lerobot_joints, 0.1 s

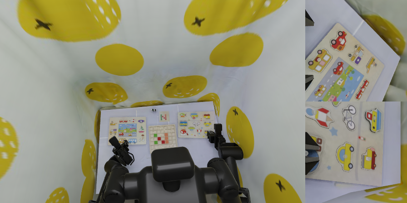R joints 33 -21 -22 -129 -26 62 5, 294 -387 33, 57 0 -82, 0 -100 0, 13. L joints 43 28 4 -144 72 30 71, 239 306 91, 47 33 -82, 57 -82 0, 79. Camera 51 57 1249, 41 -1 -91, -7 -100 -2
{"right_j1.pos": 33.0, "right_j2.pos": -20.8, "right_j3.pos": -22.3, "right_j4.pos": -129.4, "right_j5.pos": -25.7, "right_j6.pos": 61.8, "right_j7.pos": 5.2, "right_grip.pos": 12, "left_j1.pos": 43.5, "left_j2.pos": 28.0, "left_j3.pos": 4.3, "left_j4.pos": -144.0, "left_j5.pos": 71.8, "left_j6.pos": 30.4, "left_j7.pos": 71.3, "left_grip.pos": 74}

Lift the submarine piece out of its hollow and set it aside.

{"right_j1.pos": 33.1, "right_j2.pos": -20.8, "right_j3.pos": -22.2, "right_j4.pos": -129.3, "right_j5.pos": -25.6, "right_j6.pos": 61.5, "right_j7.pos": 5.2, "right_grip.pos": 2, "left_j1.pos": 43.5, "left_j2.pos": 28.0, "left_j3.pos": 4.3, "left_j4.pos": -144.0, "left_j5.pos": 71.8, "left_j6.pos": 30.4, "left_j7.pos": 71.3, "left_grip.pos": 75}
